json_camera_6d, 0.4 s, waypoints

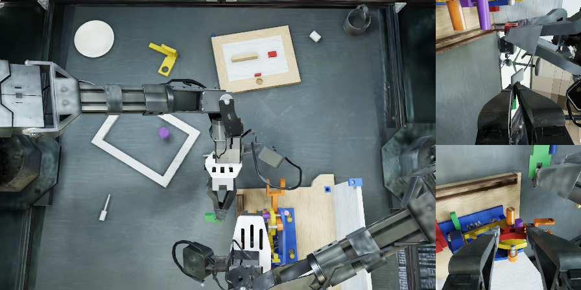R 70 161 708, 8 -26 96, -2 -97 -26, 30. L 6 133 706, 4 97 25, 0 26 -97, 0. Camera 857, 0 -20 -98
{"right": {"position": [0.070, 0.161, 0.708], "rotation": [-0.997, 0.001, 0.079, -0.021, -0.966, -0.259], "gripper": 0.030}, "left": {"position": [0.006, 0.133, 0.706], "rotation": [0.999, -0.040, -0.010, 0.001, 0.255, -0.967], "gripper": 0.000}}

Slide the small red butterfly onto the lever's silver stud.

{"right": {"position": [0.070, 0.161, 0.708], "rotation": [-0.997, 0.002, 0.078, -0.022, -0.965, -0.260], "gripper": 0.024}, "left": {"position": [0.010, 0.133, 0.702], "rotation": [0.999, -0.043, -0.022, -0.010, 0.245, -0.969], "gripper": 0.000}}
